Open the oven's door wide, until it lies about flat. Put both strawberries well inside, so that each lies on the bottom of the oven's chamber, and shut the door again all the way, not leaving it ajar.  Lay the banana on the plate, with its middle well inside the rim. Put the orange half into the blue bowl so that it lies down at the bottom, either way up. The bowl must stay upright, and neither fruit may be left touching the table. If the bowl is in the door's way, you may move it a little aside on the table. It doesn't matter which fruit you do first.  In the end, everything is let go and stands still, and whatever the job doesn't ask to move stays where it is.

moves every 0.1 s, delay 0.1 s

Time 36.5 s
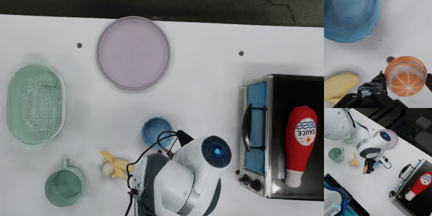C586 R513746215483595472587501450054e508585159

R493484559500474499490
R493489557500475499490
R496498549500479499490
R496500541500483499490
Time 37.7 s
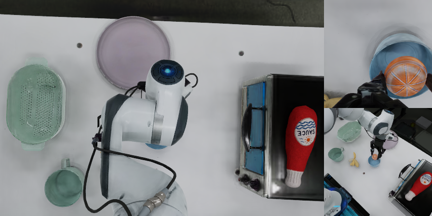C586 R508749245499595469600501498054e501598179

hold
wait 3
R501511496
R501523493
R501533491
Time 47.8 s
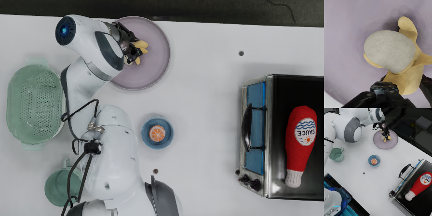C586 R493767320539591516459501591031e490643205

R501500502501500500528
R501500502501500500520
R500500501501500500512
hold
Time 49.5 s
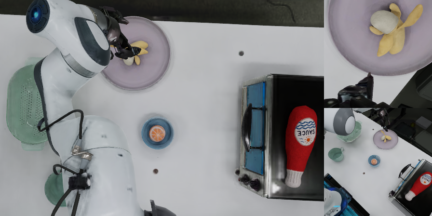C586 R490733319539591517459500591084e490624198

R499502499
R497501499
hold
hold
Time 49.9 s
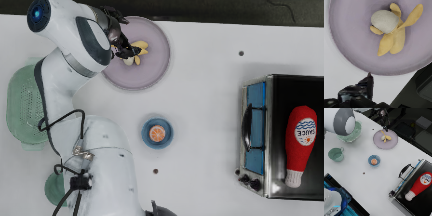C586 R490734319539591517459500591084e491623198

hold
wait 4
R507499493
R515499486500502500500
R528497473500505501488
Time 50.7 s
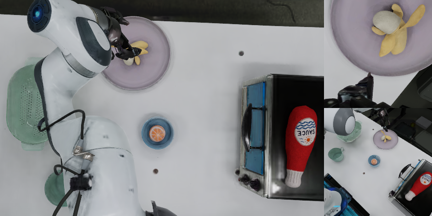C586 R492734316539591516461501592084e492620196

R536496466500507502488
R542496458500507503481
R544496456501507503490
R544496454501508502481
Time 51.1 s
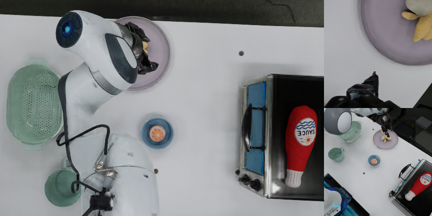C586 R509732301537592511471500596063e499608189

R543496454500508502490
R542496455500508502480
R543497455500508503489
R544497454500508503481
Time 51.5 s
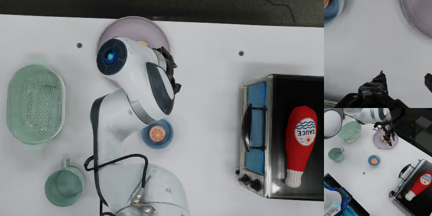C586 R526730285536593507482500598048e505597179

R543496454500508503489
R543496455501507502481
R542496455501507502488
R542497456500507502480
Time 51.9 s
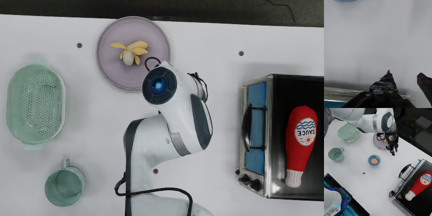C586 R545729266534594502494500600029e511590168

R543496457500508503488
R539498467500506502486
R536499475500504502493
R528502488500502501495
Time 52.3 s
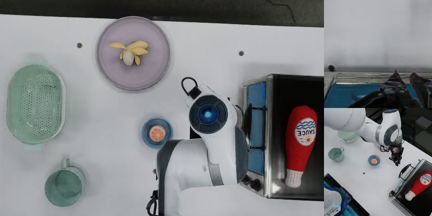C586 R564727249531595498505501600009e515586160

R524502494
R517502499
R513502500
R507501500
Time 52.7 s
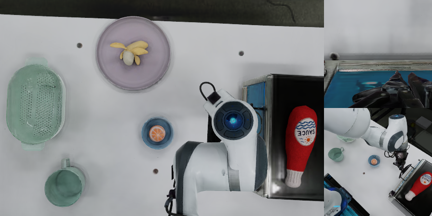C586 R571728248530595498506501600009e517586160

R506499499
R506499499
R506499499
R506499499
R506499499
R506499499
R506499499
R506499499
R506499499
R506499499
R506499499
R506499499
R496497500501499499505
R485495500501499499505
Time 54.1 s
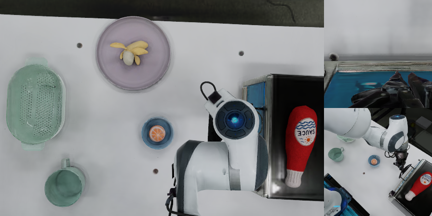C586 R571728248530595498505501600010e516586159

R472489500500500499521
R464485500499501500517
R465478501500501500540
R467475500500500500534
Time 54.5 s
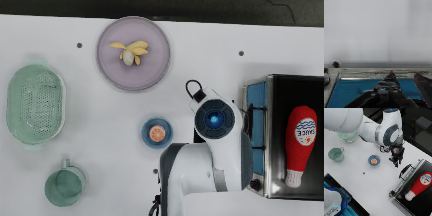C586 R560722249531595498505500600033e513584155

R471477498500500500540
R473482498500501501536
R483490499500501501534
R488493499500500500526
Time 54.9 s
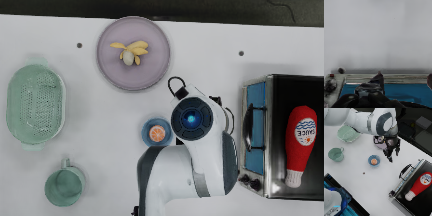C586 R550713249531595499505500600067e511582149

R493497499500500500518
R496499499500500500509
R498501498
R498501499
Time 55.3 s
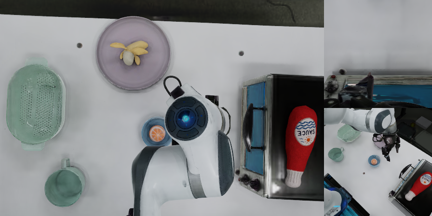C586 R549713249531595498505500600084e511581148

R498501499
R498501499
R498501499
hold
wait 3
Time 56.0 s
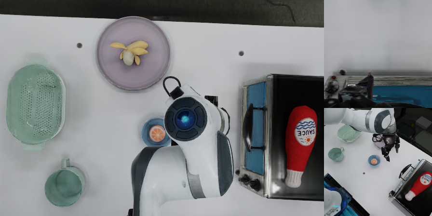C586 R548713249531595499505500600084e511581148

hold
hold
hold
hold
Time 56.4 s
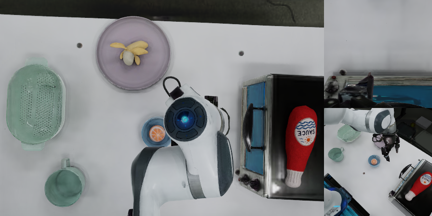C586 R548713249531595499505500600084e510581148

hold
hold
hold
hold
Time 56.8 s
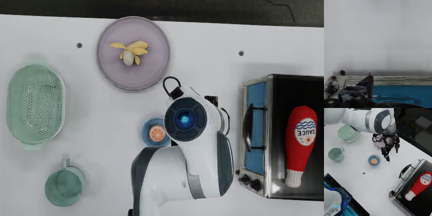C586 R548713249531595499505500600084e510581148

hold
hold
hold
hold
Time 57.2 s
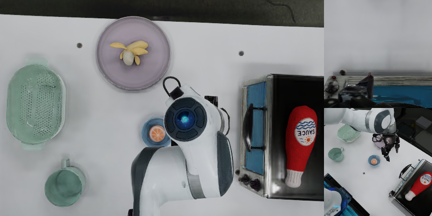C586 R548713249531595499505500600084e510581148

done
